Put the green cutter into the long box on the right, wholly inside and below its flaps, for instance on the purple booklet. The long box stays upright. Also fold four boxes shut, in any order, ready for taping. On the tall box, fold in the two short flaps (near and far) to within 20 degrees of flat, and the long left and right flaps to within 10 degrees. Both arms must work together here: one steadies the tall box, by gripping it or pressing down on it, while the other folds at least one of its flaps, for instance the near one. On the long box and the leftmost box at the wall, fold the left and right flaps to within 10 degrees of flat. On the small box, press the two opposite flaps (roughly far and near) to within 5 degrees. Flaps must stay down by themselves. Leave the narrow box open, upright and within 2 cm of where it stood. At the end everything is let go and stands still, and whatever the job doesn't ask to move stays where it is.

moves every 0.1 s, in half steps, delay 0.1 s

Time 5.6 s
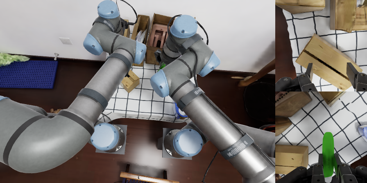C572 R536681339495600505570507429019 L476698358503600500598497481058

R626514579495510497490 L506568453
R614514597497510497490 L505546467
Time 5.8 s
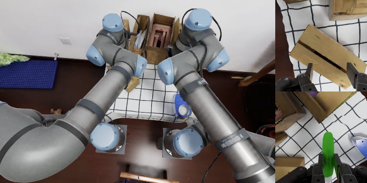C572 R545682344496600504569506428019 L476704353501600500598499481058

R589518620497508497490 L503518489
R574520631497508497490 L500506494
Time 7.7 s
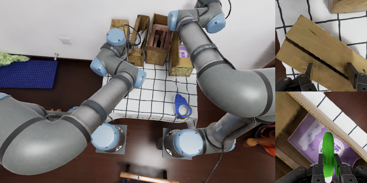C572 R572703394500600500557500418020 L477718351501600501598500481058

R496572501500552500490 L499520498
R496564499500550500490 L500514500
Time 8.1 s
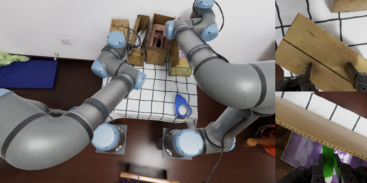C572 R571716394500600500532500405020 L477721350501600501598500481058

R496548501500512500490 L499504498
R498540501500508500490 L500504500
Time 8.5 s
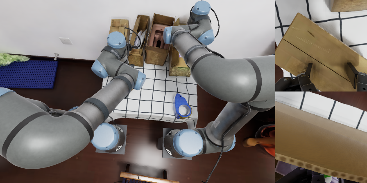C572 R571724394500600500523500403020 L477722350501600501598500481058

R498510501500502500521 L500504500
R498504501500500500521
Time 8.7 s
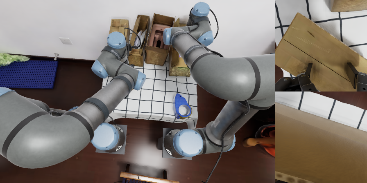C572 R571725394500600500522500403023 L477722350501600501598500481058

R500504500500500500514
hold
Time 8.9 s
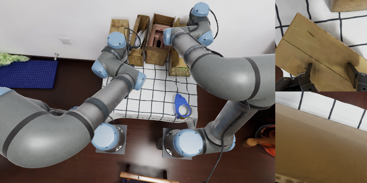C572 R571726394500600500522500402039 L477722350501600501598500481058

hold
hold
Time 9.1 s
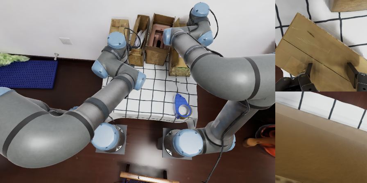C572 R571726394500600500522500403040 L477722350501600501598500481058

hold
R500486500 L500490500
R500472500 L500478500
R502434499 L500444500
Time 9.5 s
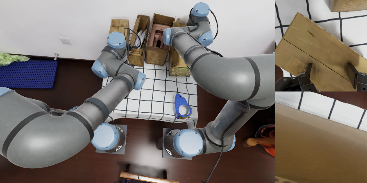C572 R571724394500600500522500402040 L477720350500600500598500481058

R504408501 L501420502
R504380501500482500505 L520406505512502499495
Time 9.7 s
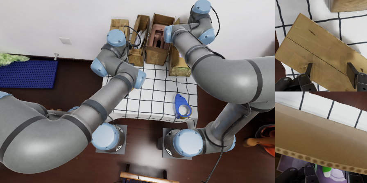C572 R571719394500600500522500402040 L477716350500600500598500481058

R506372500500464500505 L537410506522502496495
R504386501502450501510 L573430509545502492481
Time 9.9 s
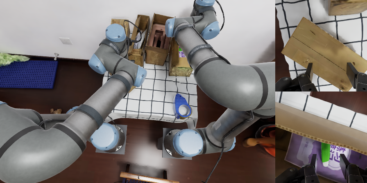C572 R571709394500600499528499404042 L479707351501600504598500480055

R506406500503448503506 L597448513560502485486
R510442497510440512516 L616468514572502484473
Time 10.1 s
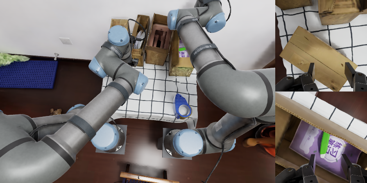C572 R571699394499600500543500410047 L485701352504598519598500480045

R513460496514432519510 L618474513572502484486
R517480495520426526520 L618480513572502484473
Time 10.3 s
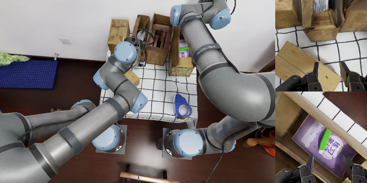C572 R572694394495600502560505420055 L496698353509591541598500479032

R515486496520426526511 L618480513572502484485
R517492495520426528521 L607484526564502484477
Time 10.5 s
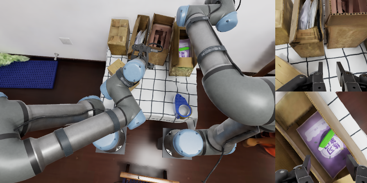C572 R574692393486599506576514437065 L507696354514578561598500478018

R517494493518426528512 L596486540554502487490
R515504496515436525517 L565498563531502493490
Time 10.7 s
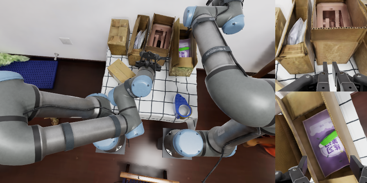C572 R575691393476597507587525458076 L517694357518563576597499478006

R512512497514446521507 L541504574515500500500
R502530499507472510506 L518506566
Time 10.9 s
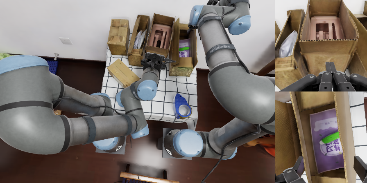C572 R576692392465594506592535482087 L523694364519555581597500477001

R496544499503488503500 L513504546
R480542501498500494500 L506502521
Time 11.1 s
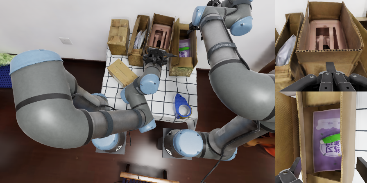C572 R576695392463593505592537487088 L525695368519555582597500478001

R468530505499500490500 L503502510
R457518508497500482500
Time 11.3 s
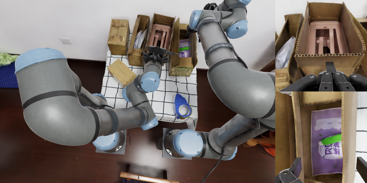C572 R574699392465593505593536487088 L525695370519555582597500478001

R452516507498500478500
R466522505497500468490
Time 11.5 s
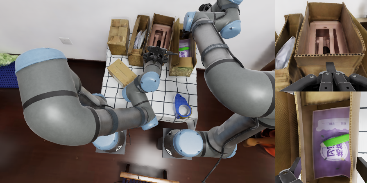C572 R570701393470595504594530486088 L525695370519555582597500478001

R484528502496500462490
R500528500496500464473
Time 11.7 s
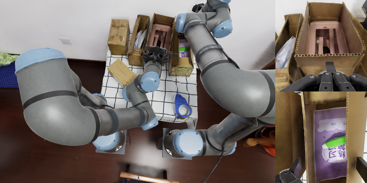C572 R567703393480598503597520486083 L525695370519555582597500478001

R504524499496500470482
R504522499496500478465
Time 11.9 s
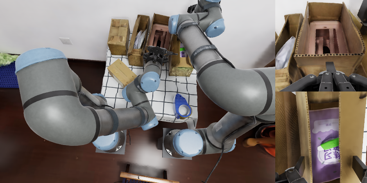C572 R568706393494600501599506486063 L525695370519555582597500478001

R502518499497500480479
R500520500499500488477
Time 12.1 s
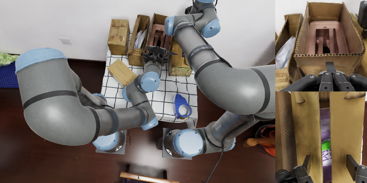C572 R568708394500600500599500486046 L525695370519555582597500478001

R500522500500500494491
R500516500500500500493
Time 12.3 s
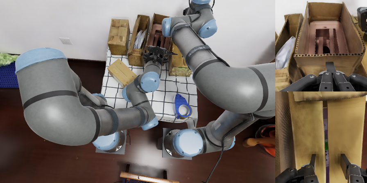C572 R568709393502600500599498486040 L525695370519555582597500478001

R500510500
R500504500
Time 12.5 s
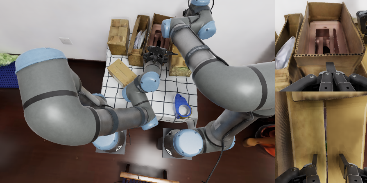C572 R568711393503600500599498486037 L525695370519555582597500478001

R500504500
hold
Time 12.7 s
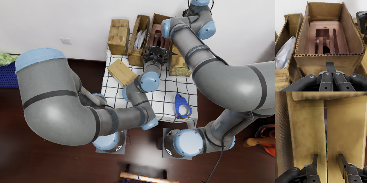C572 R568711393502600500599498486036 L525695370519555582597500478001

hold
hold
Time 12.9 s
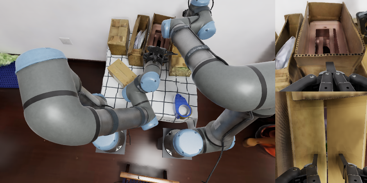C572 R568711393502600500599498486036 L525695370519555582597500478001

hold
R501488502502500499500
R502474506504502499500
R504438513512506499485
R503408520518508499485
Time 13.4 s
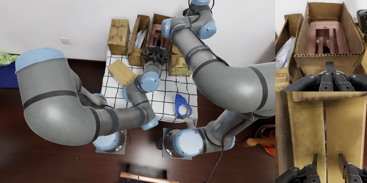C572 R568709394503600501599498485035 L525695370519555582597500478001

R504382528524510497472
R501372533526510497485
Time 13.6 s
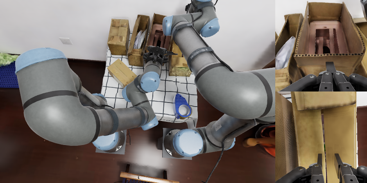C572 R568697397503600509598498481020 L525695370519555582597500478001

R482392548528508496480
R465418562528506496492
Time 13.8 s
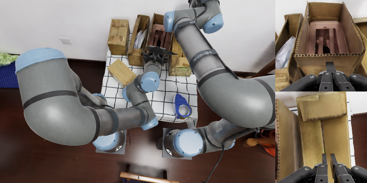C572 R568689399505599516598499479008 L525695370519555582597500478001

R437460586530504496493
R420480601531502493500
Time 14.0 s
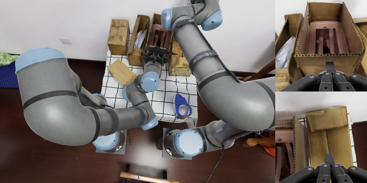C572 R564683405506597524597500477001 L525695370519555582597500478001

R408500609531500493500
R410500608531500491500
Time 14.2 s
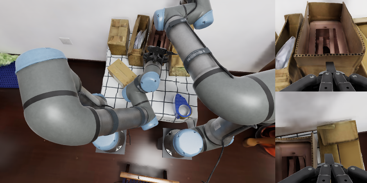C572 R557681415508594534597500476000 L525695370519555582597500478001

R425500589525500493500
R439500571519500495500
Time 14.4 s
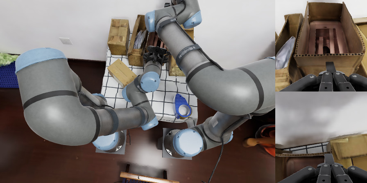C572 R548682424510590543597500476000 L525695370519555582597500478001

R463510546512500497500
R474520532508500498500
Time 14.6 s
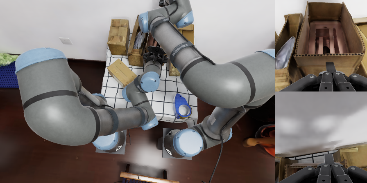C572 R542682431512587548597500477000 L525695370519555582597500478001

R490540515
R495556505
